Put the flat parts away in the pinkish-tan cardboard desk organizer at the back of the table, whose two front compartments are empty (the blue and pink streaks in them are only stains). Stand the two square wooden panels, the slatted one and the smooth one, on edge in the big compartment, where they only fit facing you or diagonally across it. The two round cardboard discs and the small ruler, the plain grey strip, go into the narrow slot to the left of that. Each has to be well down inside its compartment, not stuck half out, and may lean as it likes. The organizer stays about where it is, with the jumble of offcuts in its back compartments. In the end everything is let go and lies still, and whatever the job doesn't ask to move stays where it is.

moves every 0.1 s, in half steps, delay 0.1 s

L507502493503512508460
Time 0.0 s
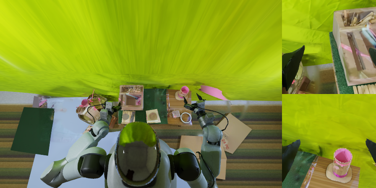C569 R582741339477530593597500524092e590747184 L445774340513557581599501484093e373733211

L514504486507526517460
L522510472509542529460e425380536
L527512463512554537469e421356553
L528516459512560541481
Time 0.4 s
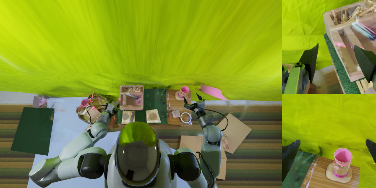C569 R582741339477530593597500524092e590747184 L450774336526554580588521458045e365717216

L528518459512558539489
L526516461512558541500
L528518459512558541500
L529518463512558541500
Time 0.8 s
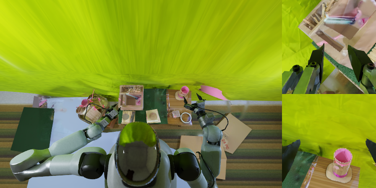C569 R582741339477530593597500524092e590747184 L457776327543556571553548430034e357696226

L527520465512556541500
L522520474515554542500
L523524476513554543500
L524526482513552545500
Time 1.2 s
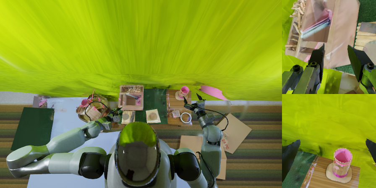C569 R582741339477530593597500524092e590747184 L463782319551565556503564423034e357696229

L524528486513550545500
L528528487513550545500
L528528487515552544500
L530528487515552544500
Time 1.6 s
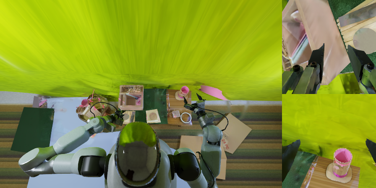C569 R582741339477530593597500524092e590747184 L467788316545577544453563438034e361714230

L530532485513550547500
L532530483513550545500
L533526479513552545500
L528522473515552546500
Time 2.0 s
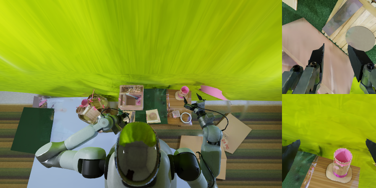C569 R582741339477530593597500524092e590747184 L470795313533586538420547464034e368728237

L529518467517552544500
L524514456519552544500
L520510448523552543500
L517504451517542532500
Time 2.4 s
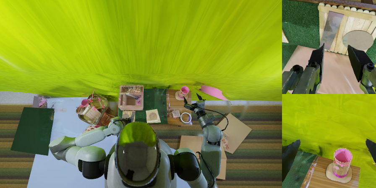C569 R582741339477530593597500524092e590747184 L474799306515589543401513508034e376739247

L513500455512532522500e513510518
L505498479508516513500e504502514
L506500489502506502500
hold
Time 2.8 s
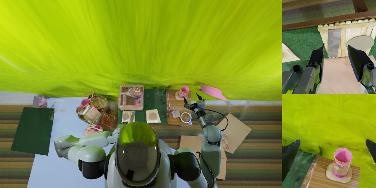C569 R582741339477530593597500524092e590747184 L475799300513588545402503522034e378741249

hold
hold
hold
L504518514
L507538529
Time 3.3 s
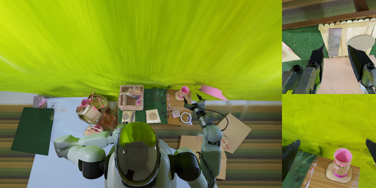C569 R582741339477530593597500524092e590747184 L476800301514588546403504522034e378741250

L506548536
L505546532
L503534518
L501520506
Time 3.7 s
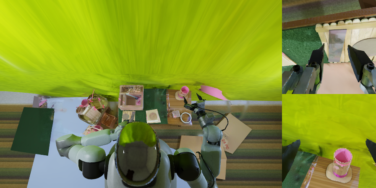C569 R582741339477530593597500524092e590747184 L477808306513588546402503522034e380743251

L500514502
L502514500
L500510498
L500506498
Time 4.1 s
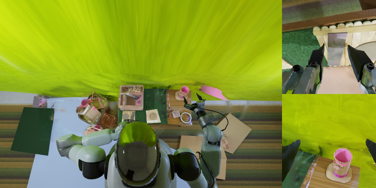C569 R582741339477530593597500524092e590747184 L477810307513588546402503522034e380743251

L500506498
L500506498
L500506498
L500506498
L500504498
L500504498
L500504498
L500504498
L500504498
L500504498
L500504498
L500504498
L500504498
L500504498498500502495
L500504498498500502495
L498504498498500500494
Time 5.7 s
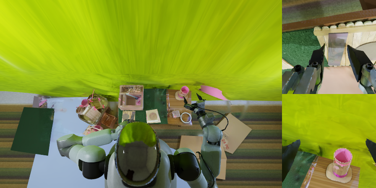C569 R582741339477530593597500524092e590747184 L478810307513588546402503522031e381744251

L496504499500500500494
L496504499500500502494
L494504499500500502494
L494504499498500502494
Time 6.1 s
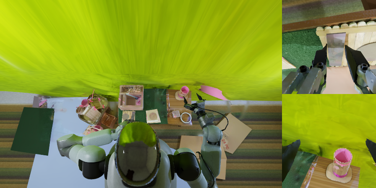C569 R582741339477530593597500524092e590747184 L478810307514588546403504522025e381744251

L494504499498500502495
L494500499500500502495
L494498499500500502507
L493468497
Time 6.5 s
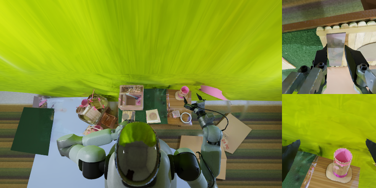C569 R582741339477530593597500524092e590747184 L478810307513588546403503522025e380743251

L495438495
L506412501
L508410501
L509442503
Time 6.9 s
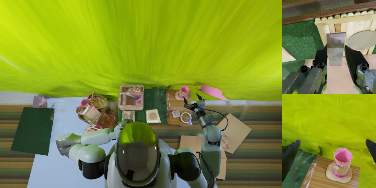C569 R582741339477530593597500524092e590747184 L475798305511589544402501521025e380742253

L509472505e496490515
L506490501e498492510
L506492501
L508492501
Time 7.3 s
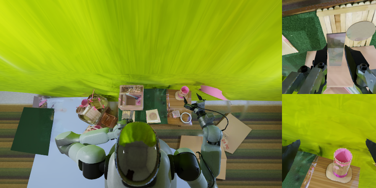C569 R582741339477530593597500524092e590747184 L475795305512588545402502522025e380741255

L506492501
L507494503
L504496501
hold
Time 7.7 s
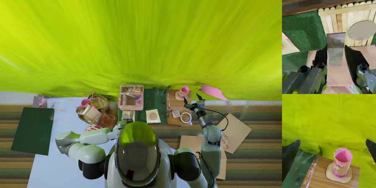C569 R582741339477530593597500524092e590747184 L476795305513588545403502522025e380741255

hold
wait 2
R493508497498496498480 L497478492493494495500
R487514494497490496480 L493458483486488490500
R474532488493482491484e554444485 L487438494479480483500e460416553
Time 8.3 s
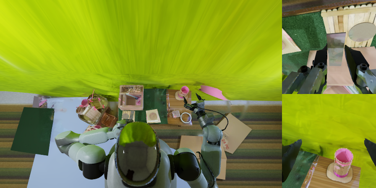C569 R581742338474530592596499528078e593744183 L476791303514590541402508517025e377737257

R465546481490476487494e571428485 L480432501474474478500e450406530
R456556478488470486500 L475436524476468473500
R456560476488470486500 L476446530477468471500
R458558478487470484500 L472456539477466471500
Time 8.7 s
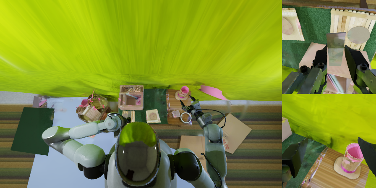C569 R572751335460539583589493546073e605733183 L473779303526593526404528494025e369721259

R456556476488470486500e563442525 L470460541475466471500e460424464
R456554478488470486500e564440533 L469464545475466471500e466430465
R456558475486470486500 L469464547476466473500
R456556476487470484500 L470466543475466471500
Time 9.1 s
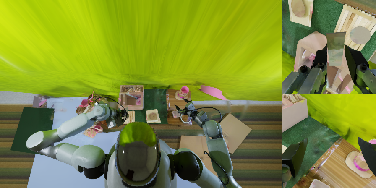C569 R564760331450549571577489562073e615725188 L470772309539590517415543470025e362709252

R456554478487470484500 L470464543475466471500
R456552478488468486500 L468468541473466472500
R458548480490468485500 L472468543473466472500
R459550482487470484500 L471476545473466472500
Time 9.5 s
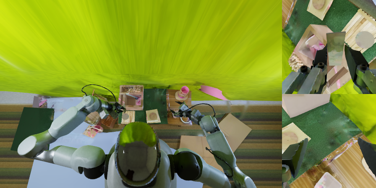C569 R554772326441562552558488580073e626715202 L466763317557581511438551440025e359702245

R456550480487470484500 L473480547473468470500
R459548482489470483500 L471488549473468470500
R461548482489472483500 L471492551471468472500
R461548482487472484500e518472600 L474500553471470470500
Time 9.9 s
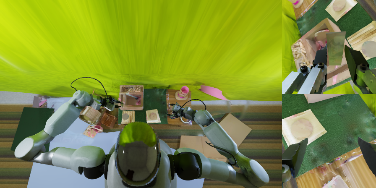C569 R546781322439571536541489591073e633707217 L463759324570571510462549422025e359701243

R462550480487470482500e492558566 L478506554471470470500
R459548482487470484500 L476516556469470470500
R448540490490472487500 L479518558469470468500
R454540491490472487500 L479524558469470468500
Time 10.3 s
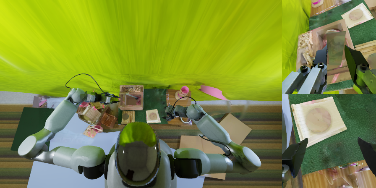C569 R539791317444581516520494598073e632714232 L460759335582556512489536407025e360705245

R454538489490474487500 L479524558469470470500
R469528495493482491500 L481520547474478478500
R477518497495488495500 L483518537481484483500
R492510501497494496500 L491510520491490491500
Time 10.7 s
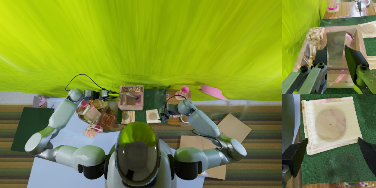C569 R531798314449586502503500600073e626726243 L457761345589542517510518402025e362711248

R494502501 L493508505
hold
hold
hold
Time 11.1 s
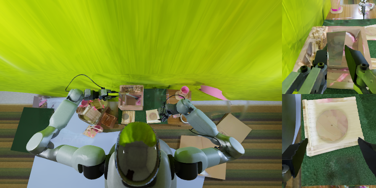C569 R530799315450586500501501600073e624729245 L456763347590540519514515402025e363714250

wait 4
R482518501 L501508506493506497500
R464536500 L502516512487510496500
R455544495 L501540518490506498500
R461544498 L500560514496502499500
R480530499 L503576504
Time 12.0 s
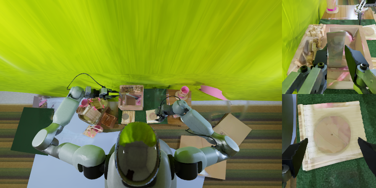C569 R523807315450586500501500600073e621734247 L457769349591539512509509401025e366719254

R494518499 L504578499
R502512500 L502570500
R500514498 L504562501
R499510496 L502536502
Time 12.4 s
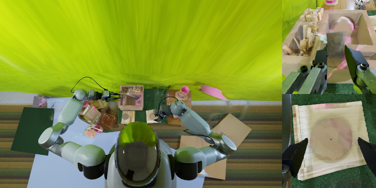C569 R523809315450586501502500600073e620736248 L458783348591539511509508401025e369724256

R499506494 L500514500
R499506494
R499506494
R499506494
R499506494
R499504494
R499504494
R499504494
R499504494
R499504494
R499504494
R499504494
R499502494 L500500500500502500514
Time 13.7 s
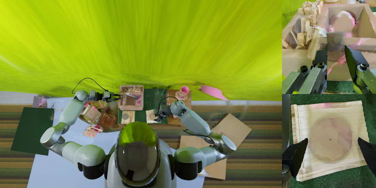C569 R522810315450586501502500600073e620736248 L458784348591539511509508401025e370725257

R499500494 L502500500500502500513
R499500494500500500495 L502500502500500500510
R499502494500500500495
R501502496500500500494
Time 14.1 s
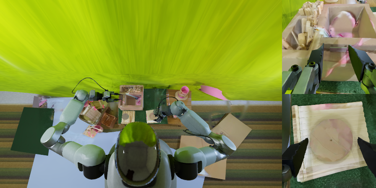C569 R522809315449586501501500600070e620736247 L458784349591539511508508401036e370725257

R502502498498500500494
R502502498500500500494 L500476498
R504504499500500500494 L502452498
R504504499500500498494 L523440494485486496500
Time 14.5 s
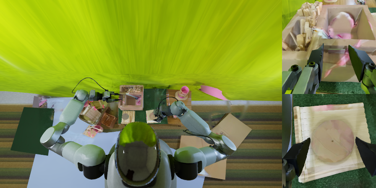C569 R522809315449586500501500600065e620736247 L458781348591540511508507401036e369724256

R504504499500502498494 L549446488472474492500
R504502501500502498494 L566470471466474491495
R504500501500500498495 L568480471466472491495
R504478501500500500495 L566486471466472489494
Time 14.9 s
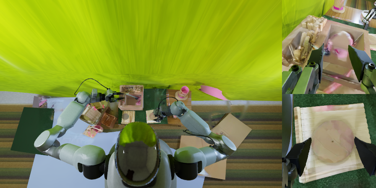C569 R522809314449586500501500600063e620735247 L468774347590538522530484406034e366720250

R504456501500500500507 L566486469466472489494
R498422525502504516500 L564486472464472491494
R491400544505508532500 L564484472464472491494
R499418557506512540500 L565482474464472491495
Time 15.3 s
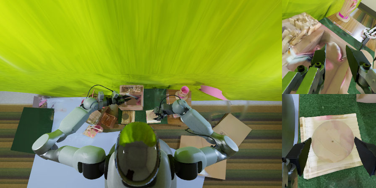C569 R521799316442582501503501600063e621734246 L479772343587539531546461420028e365720246

R499442557506512542500 L566484471464472491500
R501454557504512542500 L567480473466472489500
R497452557504512542500 L564480472464474489500
R497454557505514544500 L563480474462474492500
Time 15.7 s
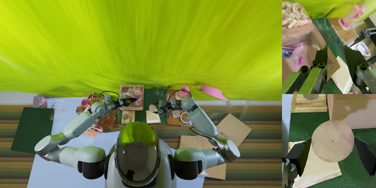C569 R519784329419557510511499599063e621736241 L492770339580545539559437450024e367726246

R497454557503512544500 L563478476463474494500
R499466545501510534500 L567482477462476492500
R499474535502508524500 L571482485464474491500e547554543
R500486516502504512500 L565500500477484495500e549550545
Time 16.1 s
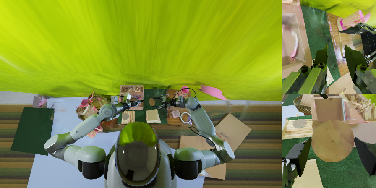C569 R518777338408535517518500598063e617741240 L504768336574553542563425483024e374735250

R501494506 L560514509490496498500
R500496500 L528518514
R500496500 L505508507
R500494500 L497502505
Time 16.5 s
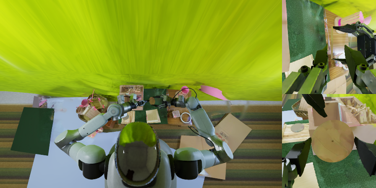C569 R518777338408534517519500598063e616742240 L512769337574554540562423487024e381742256

R498494500 L496500503
R498496500 L496500503
L496500503
hold
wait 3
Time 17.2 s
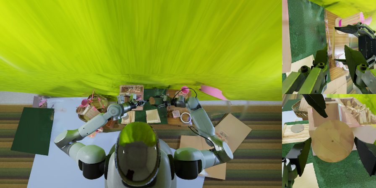C569 R518777338408534517519500598063e616742240 L511769337574554540563423487024e381742256

hold
L509508507500500500490
L516518512502500500490
L522522513500500498490
L524520510498500498495
L515512506
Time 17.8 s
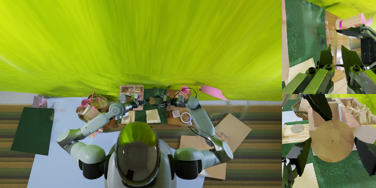C569 R518777338407534517519500598063e616742240 L514772339574553541562423487014e383744257

L506506501
L500502500500500500487
L502502500500500500487
L502502500500500500493
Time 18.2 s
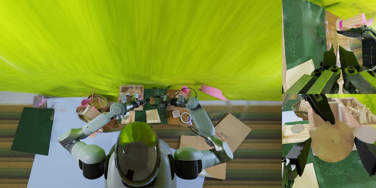C569 R518776338407534517519500598063e616742240 L515773340574553541562423487001e385745258

hold
hold
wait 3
R500500500500500500514
R500500500500500500510
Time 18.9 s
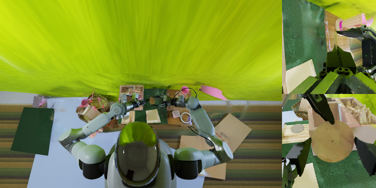C569 R518777338408534517519500598065e616742240 L515773340574553541562423487001e385745258

R500500500500500500507
hold
R515498492 L490492500503500504500
R532498485500502498500 L478488501504498510500
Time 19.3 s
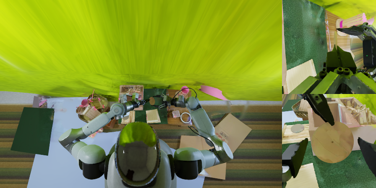C569 R518776338407533517518500598073e617741237 L515774340574554541563423488001e384744258

R503512457495512491500 L450474504505496519500
R463524429490522485500 L432464505506494525500
R428524404489520483495 L422458506509492529500
R422522405491520483495 L422462504507494529500
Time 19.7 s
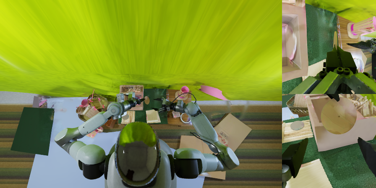C569 R515780329414543529533502594072e620738228 L501770341560565546577437489001e380739260

R419520411492520485494 L420466504507494531500
R418520414490520485495e471526446 L414472507509492533500
R416522426487520484500 L417482503509492531500
R413522437487518484500 L415488503507494531500
